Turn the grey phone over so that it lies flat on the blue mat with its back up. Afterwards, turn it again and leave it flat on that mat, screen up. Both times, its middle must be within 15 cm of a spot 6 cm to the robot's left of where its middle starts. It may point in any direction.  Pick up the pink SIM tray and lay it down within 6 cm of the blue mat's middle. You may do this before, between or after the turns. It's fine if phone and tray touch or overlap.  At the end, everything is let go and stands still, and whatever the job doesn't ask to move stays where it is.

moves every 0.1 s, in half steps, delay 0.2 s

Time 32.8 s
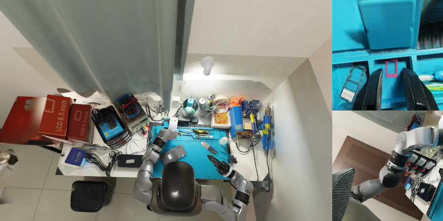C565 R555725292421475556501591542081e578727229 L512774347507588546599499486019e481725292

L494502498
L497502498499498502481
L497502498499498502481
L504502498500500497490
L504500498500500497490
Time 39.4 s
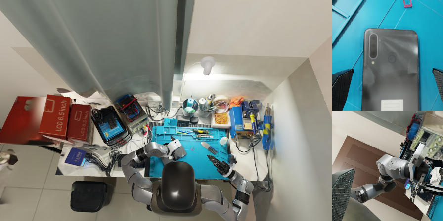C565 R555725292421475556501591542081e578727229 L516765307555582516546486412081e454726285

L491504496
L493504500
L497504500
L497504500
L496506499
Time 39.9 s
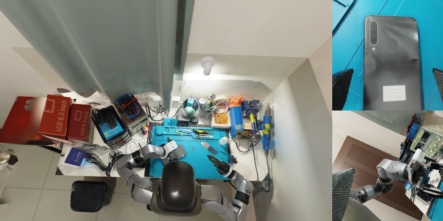C565 R555725292421475556501591542081e578727229 L513766306557581515544486411082e449725282

L496504499
L496504502
hold
hold
hold
hold
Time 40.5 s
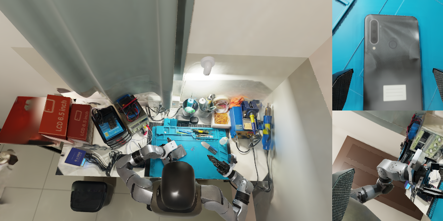C565 R555725292421475556501591542081e578727229 L512766306557581516545486412082e449725281

hold
L501506498
L504510498
L506516499
L506520499
L504522498
L504522498
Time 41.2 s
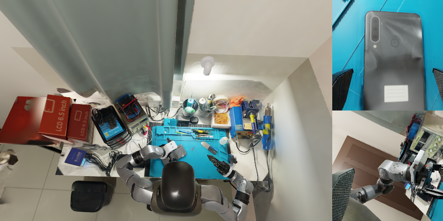C565 R555725292421475556501591542081e578727229 L512769306556581516545486412082e449726281

L507516498
L505512496
L508506493
L508502489
L508500489503500502500
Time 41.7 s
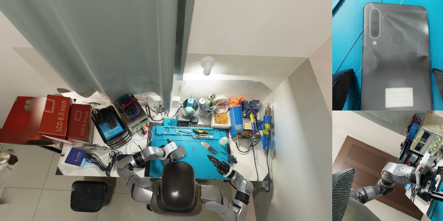C565 R555725292421475556501591542081e578727229 L512773305556581516546486412082e449727280

L509502487508502506500
L510504490516502509500
L505506494522502511500
L504506495517502507500
L502502497509502504500
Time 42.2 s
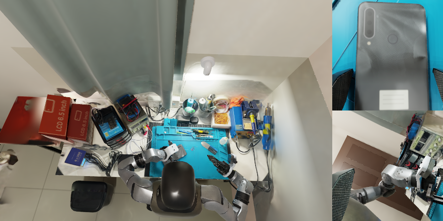C565 R555725292421475556501591542081e578727229 L513774304552582523547495412082e450729279

L505500496
L505498496
L505498494
L505498494
L504498495
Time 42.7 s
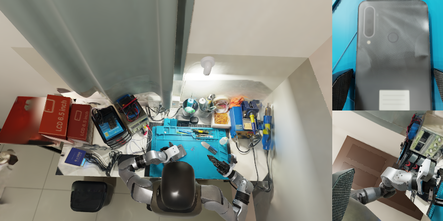C565 R555725292421475556501591542081e578727229 L513774305550583526547499412082e451730278

hold
hold
hold
L501500498498502499460
L501500498498502499460
L500500500498500499460
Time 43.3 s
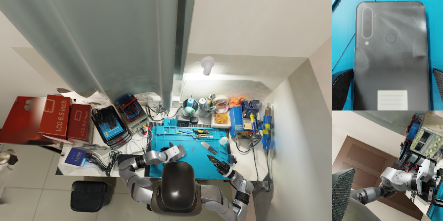C565 R555725292421475556501591542081e578727229 L513774304550582526546500411075e451730278

L499500502500500500460
L498502503500500500460
L498478503500498497490
L500456503499498494490
L502442504494494481490
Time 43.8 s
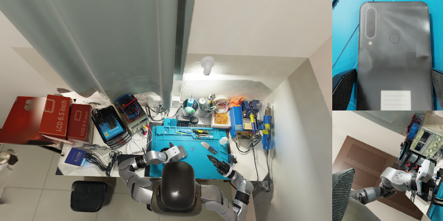C565 R555725292421475556501591542081e578727229 L514774304551582524545498411075e450729278

L507440508492490467490
L507448508488486459490
L512450507487486453490
L513446509488484449490
L511444513487482446490
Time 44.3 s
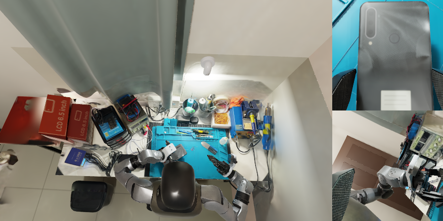C565 R555725292421475556501591542081e578727229 L513765303564574521550481416075e446728274

L509444514486482445490
L508444516487482446490e493516455
L505444516487482446490e499518454
L504444518487480446490
L503444517487480446490
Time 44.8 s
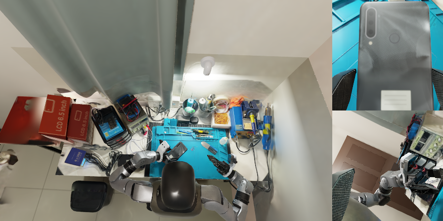C565 R555725292421475556501591542081e578727229 L514757303583552522548454426075e442729265

L503444512486482445490
R489506505 L501444513486482445490
R478510506499498502500 L501446513484482444490
R448522514498496506500 L500448510483482445490
R423528520501496508500 L498446509483482445490
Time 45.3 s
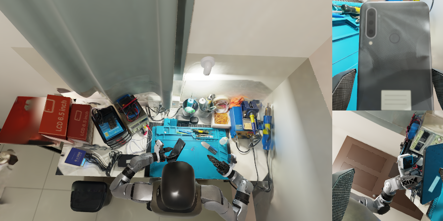C565 R554726292421476557501591541081e576729229 L515747305593518531534427441075e444733256

R404534526502494511500 L497448508485482447490
R395540527500494507500 L497448508483482445490
R399538525500492507500 L497454508486484452490
R403536523500492507500 L498458506488486456490
R420530518499492504500 L498468503491490468490e527516477
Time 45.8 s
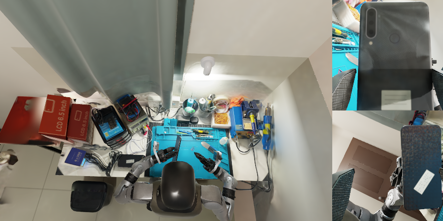C565 R535732297422468554492591542081e567737232 L515738307590488543510411455075e448737249

R432528515499494504500 L497476500492494477490
R450518508 L498486499497498488490
R462512504 L501490496499500492490
R477504501 L502490494499500494490
R484500501 L501492496
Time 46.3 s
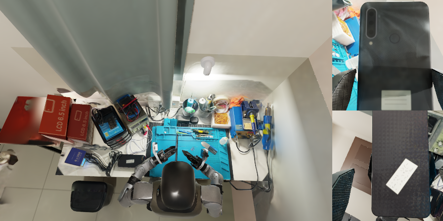C565 R523738301422467553489591541081e560741235 L515735308585478549500409459075e452740246

R488496499 L502492497
R488494499 L502492497
R488494499 L502494497
R488494499 L501496498
R491496498
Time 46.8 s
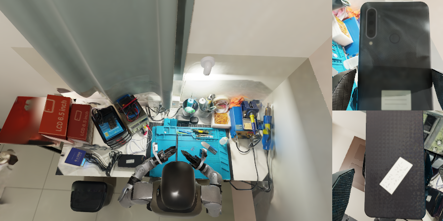C565 R522738301422467553489591541081e559741236 L515734307584477549499409459075e452740246

R496498499
hold
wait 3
R496498499499500502500
R491498498497500500500
R484498498
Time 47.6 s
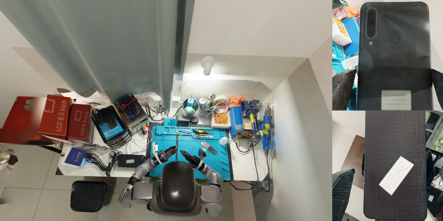C565 R521737301421466552488590541081e559742236 L515734307584477549499409459075e452740246

R481500499
R478498499
R481500499
R485498497
R489496495
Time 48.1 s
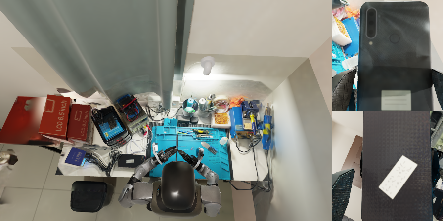C565 R517737301422466552488590541081e557742236 L515734307584477549499409459075e452740246

R492494494498500496500
R492492494498502496500
R492492494499504492500
R492494497498506489500
R491498498499506487500
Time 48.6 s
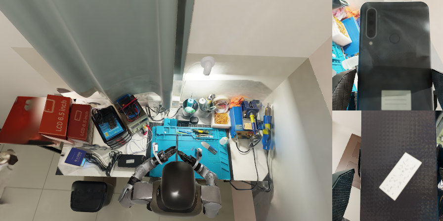C565 R516736300421470553492591540081e555742235 L515734307584477549499409459075e452740246

R493500500499506487500
R496500499500504493500
hold
hold
hold
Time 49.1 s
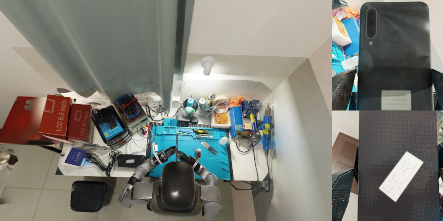C565 R514736301421477556502592540081e554742233 L515734307584477549499409459075e452740246

hold
R500502497499500502460
R500502497500500500460
R500498497499498502460
R498498499500498500460
R498498499500498500460
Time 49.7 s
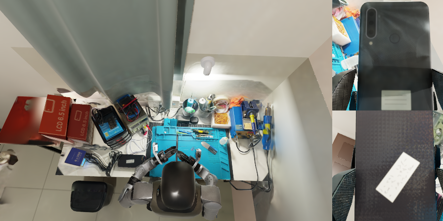C565 R515737301421478557503592540075e554742232 L515734307584477548498409459075e452740246

R498496499
hold
hold
hold
hold
L500502500502500501514
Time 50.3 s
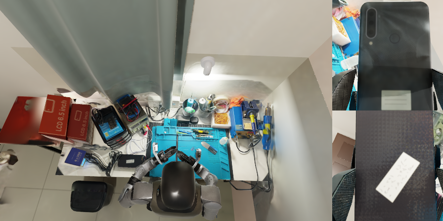C565 R515737301421478557503592539075e554742232 L515734307584476548498409459075e452740246

L500502500502500501508
L500502500500500500507
R503500502 L501502496
R503500502 L501502496
L502502497
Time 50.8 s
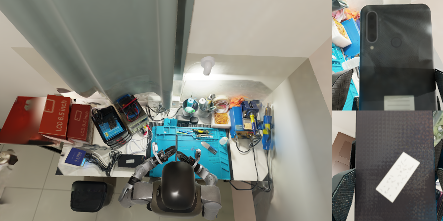C565 R514736300420478556502592539075e554742232 L515733308584477549499409458082e452740246

L481502499
L463502500
L430488494
L411474489
R500506500501498496490 L402458478
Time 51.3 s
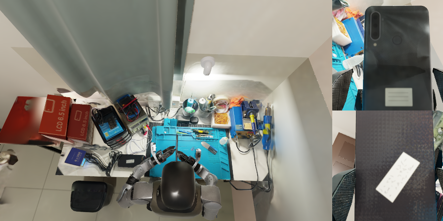C565 R514736300421478557502592540075e554742232 L509734307584477548499408460082e448736244

R502508501503496490490 L403444476e460446463
R504518501507492473490 L417446478505500496500e472456467
R504526501511488461490 L429452482507500498500
R507534500514484451490 L448466489
R509534502513484448490 L464478496
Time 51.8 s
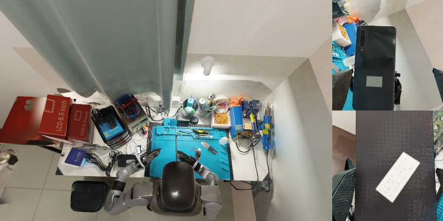C565 R514738300417484553509590542075e557741234 L492727302584477549498408460082e440727238

R509536502513484448490 L480488500
R510538503515486446490 L487494501e506508495
R511540505516486445490 L490498503e511514495
R511538505516486445490 L493500502
R512538507516486445490 L495504504
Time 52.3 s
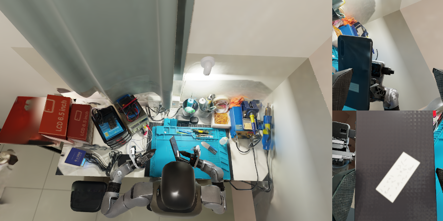C565 R516746299409515539537574556075e567739240 L486723300584474548496409458082e439724236

R515538506516488445490 L495502504
R517538507516488445490 L495502504
R517538507516488445490
R519538511517488443490 Le511516498
R519536511517488443490 Le514518498
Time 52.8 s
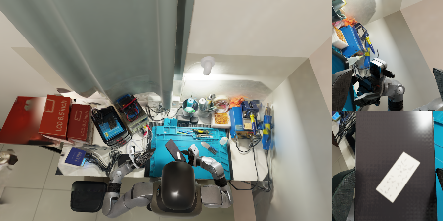C565 R517753299415543531552552568075e572737247 L486723301584476548497409458082e440725236

R522536511517488446490
R522536511516490447490
R524538515518492449490
R521536515517492450490
R521544515515494459490
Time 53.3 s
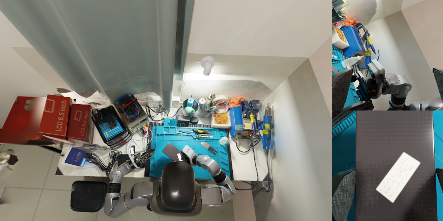C565 R519761298433570526555523580075e575735256 L486723301584476548498409458082e441727236

R521550515513496465490 Le513516499
R516548519511500478490 Le513516499
R514542525511504488490
R513528527509506494490e512490501
R514518525509506494490e510490503
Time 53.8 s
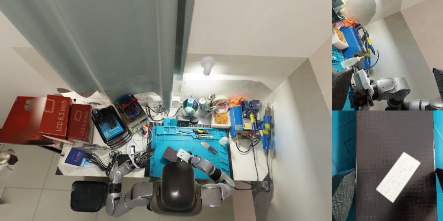C565 R520772297449582525551506586075e574734260 L486723301584476548498409458082e442729236

R512508521508506496490
R514508515504506495490
R518506513502506494490
R518506513502506494490
R519506511502506494490
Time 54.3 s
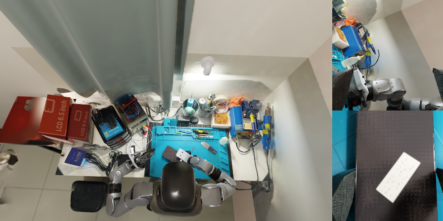C565 R519773299448581528551504586075e575733260 L486723301584476548498409459082e442729236

R519506511502506494490
R519506511502506494490
R517506510502506494490
R516506509502506494490
R514506508500506493490
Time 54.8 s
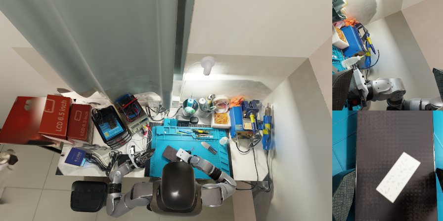C565 R520773299448580528552503585075e576733260 L486723301584476548498409459082e442729236

R511506505501504496490
R508504503
R506504502
R507504500
R506504499
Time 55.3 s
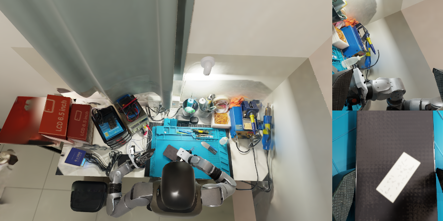C565 R521774300449581530553502585075e576733260 L486723301584476548498409459082e442729236

R504504498
R504504498
R504504498500500497514
R504504498500500497508
R504502498500500497506
hold
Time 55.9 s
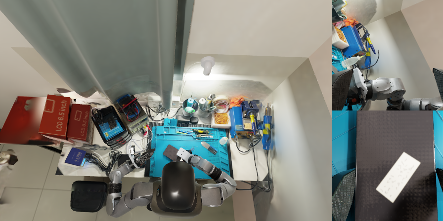C565 R521774300450582530553502584080e576733260 L486723301584476548498409459082e443729236

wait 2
R504484501
R506470499
R522450497504500508500
R531434495510498520500
R549428494516498529500
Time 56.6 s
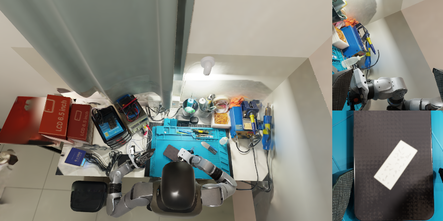C565 R525772299453583530555501584081e578730257 L486723301584476548498409459082e443729236

R553424499523496537500
R553422509530496537500
R552424513531494535500
R539434521528496526500
R529446521524496518500
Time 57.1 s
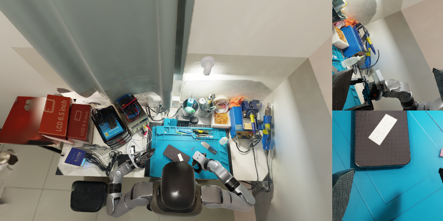C565 R539763294441573535556506582081e588718243 L486723301584476548498409459082e443729236

R511464515517496510500
R503478510510496507500
R497484508508496503500
R496488505505498504500
R495488506505498504500
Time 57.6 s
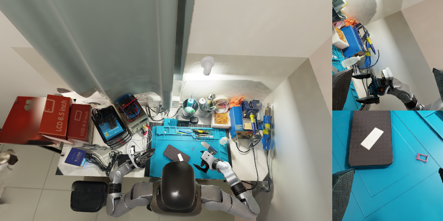C565 R545757296435563542556503583081e589714236 L486723301584476548498409459082e443729236

R495490504505498504500
R496492502
R498494503
hold
hold
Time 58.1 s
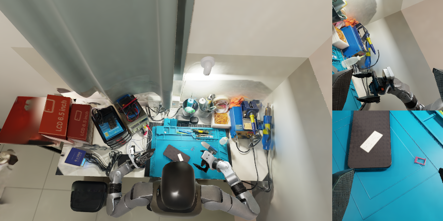C565 R544755297434562542555502584081e589714236 L486723301584476548498409459082e443729236

hold
hold
hold
hold
hold
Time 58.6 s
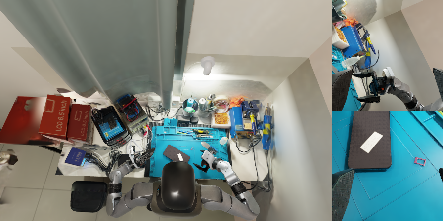C565 R544755297434561542555502584081e589714236 L486723301584476548498409459082e443729236

hold
hold
hold
hold
hold
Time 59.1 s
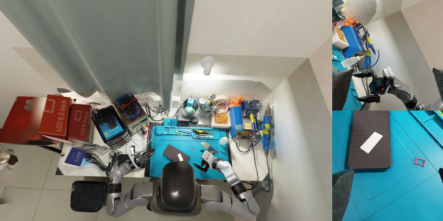C565 R544755297433561543555502584081e589714236 L486723301584476548498409459082e443729236

hold
hold
hold
hold
hold
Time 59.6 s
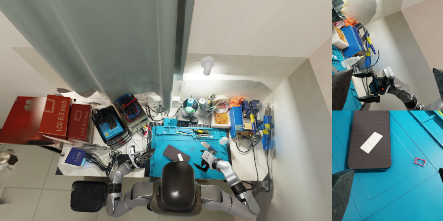C565 R544755297433561543555502584081e589714236 L486723301584476548498409459082e443729236

done
